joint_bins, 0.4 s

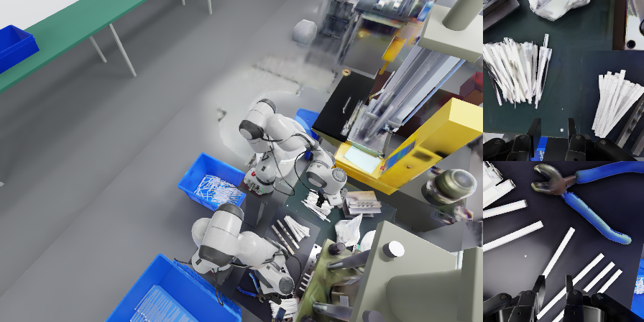R joints -17 -7 27 -167 20 153 78, 298 -228 124, -14 8 -99, -99 -6 13, 26. L joints 0 -33 -6 -160 -3 129 -4, 350 252 290, 3 1 -100, 0 -100 -1, 33. Camera 191 -369 1555, -26 43 -87, 86 51 0

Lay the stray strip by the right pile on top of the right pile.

129 135 129 130 154 146 161 76 128 128 128 128 128 128 128 94
